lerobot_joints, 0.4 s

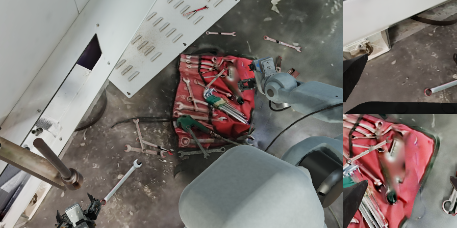R joints -83 27 15 88 84 -17 26, 381 -567 148, 49 -26 -83, -39 -92 6, 100. L joints 92 -75 -28 -116 -11 31 0, 419 210 242, 80 -12 -59, -15 -99 -1, 101. Camera 28 140 1587, 28 -25 -93, -66 -75 0
{"right_j1.pos": -82.6, "right_j2.pos": 26.7, "right_j3.pos": 14.8, "right_j4.pos": 88.2, "right_j5.pos": 84.0, "right_j6.pos": -16.7, "right_j7.pos": 25.8, "right_grip.pos": 99, "left_j1.pos": 91.8, "left_j2.pos": -75.0, "left_j3.pos": -27.8, "left_j4.pos": -115.6, "left_j5.pos": -11.0, "left_j6.pos": 30.6, "left_j7.pos": 0.5, "left_grip.pos": 100}

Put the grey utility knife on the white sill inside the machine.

{"right_j1.pos": -78.7, "right_j2.pos": 28.2, "right_j3.pos": 21.8, "right_j4.pos": 72.6, "right_j5.pos": 98.1, "right_j6.pos": -26.2, "right_j7.pos": 26.8, "right_grip.pos": 100, "left_j1.pos": 91.8, "left_j2.pos": -75.0, "left_j3.pos": -27.8, "left_j4.pos": -115.6, "left_j5.pos": -11.0, "left_j6.pos": 30.6, "left_j7.pos": 0.5, "left_grip.pos": 100}
